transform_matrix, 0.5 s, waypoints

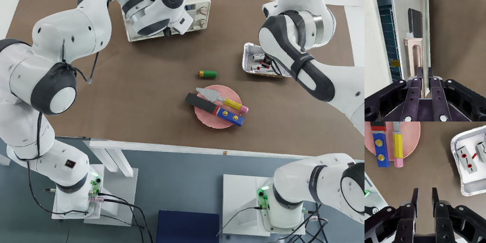R 378 -268 255, -1 0 -100, 92 -39 -1, 21. L 583 108 170, 45 15 -88, -86 -21 -47, 13. Camera -223 -1 1111, 38 1 -92, 7 -100 2
right matrix: 0.388 0.922 -0.005 0.378 0.922 -0.388 0.003 -0.268 0.000 -0.006 -1.000 0.255; gripper: 0.021
left matrix: 0.255 -0.855 0.451 0.583 -0.966 -0.212 0.146 0.108 -0.029 -0.473 -0.881 0.170; gripper: 0.013

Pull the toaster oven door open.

right matrix: 0.366 0.931 -0.014 0.380 0.931 -0.365 0.025 -0.260 0.018 -0.023 -1.000 0.253; gripper: 0.046
left matrix: 0.274 -0.780 0.562 0.552 -0.962 -0.219 0.165 0.102 -0.005 -0.586 -0.810 0.150
